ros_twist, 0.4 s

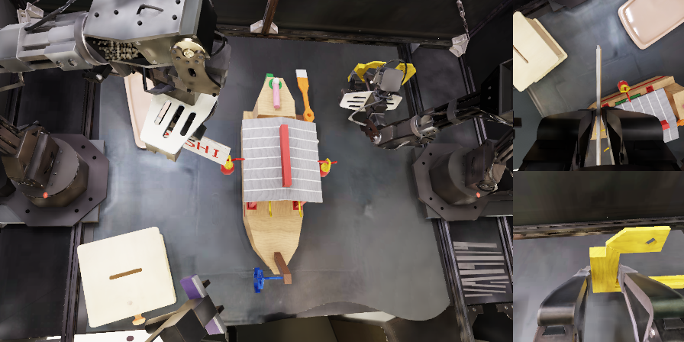R 274 -239 70, 96 1 -27, 1 -100 -2, 26. L -37 191 370, 1 1 -100, 91 -41 1, 3. Camera -255 197 861, 31 -18 -93, -4 -98 18

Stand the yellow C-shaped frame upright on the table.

right_twist: {linear: {x: 0.003, y: 0.010, z: -0.043}, angular: {x: 0.00, y: 0.00, z: 0.00}}
right_gripper: {position: 0.000}
left_twist: {linear: {x: 0.000, y: 0.000, z: 0.000}, angular: {x: 0.00, y: 0.00, z: 0.00}}
left_gripper: {position: 0.000}
